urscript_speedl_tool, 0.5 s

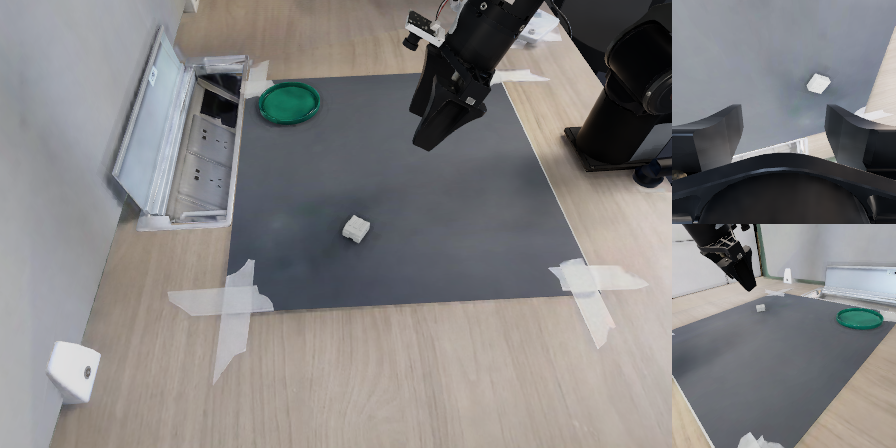R 88 320 376, -44 88 -16, -7 -22 -97, 65. Camera 430, -2 80 60, 100 2 0

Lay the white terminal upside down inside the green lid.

speedl(in_tool([-0.045, 0.067, 0.091, 0.18, 0.62, 0.50]), a=5)
rq_move(132)
